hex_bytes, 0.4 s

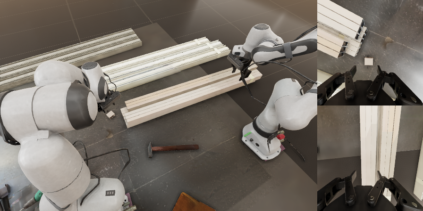R 523 843 812, 2 100 0, -38 1 92, 73. L -307 886 584, 0 100 0, -66 0 -75, 73. Camera 979, 0 83 56, 100 0 0

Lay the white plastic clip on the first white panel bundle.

7EC7FF7F98008008002BD8068087FD8008008002E1
